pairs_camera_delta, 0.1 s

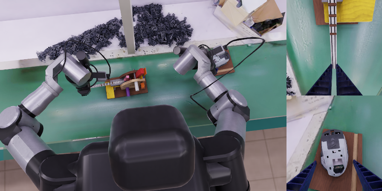R 360 -177 1173, 65 -14 75, 39 90 -18, 88. L -275 -41 1110, -1 20 98, 17 96 -20, 11. Camera 1159, 0 -20 -98

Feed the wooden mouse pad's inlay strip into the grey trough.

R: position x=-14 y=+2 z=-17 rotation rx=+0.1 ry=-0.2 rz=+0.0 grip=+1 | L: position x=+5 y=-1 z=+0 rotation rx=-0.1 ry=-0.2 rz=+0.1 grip=-11
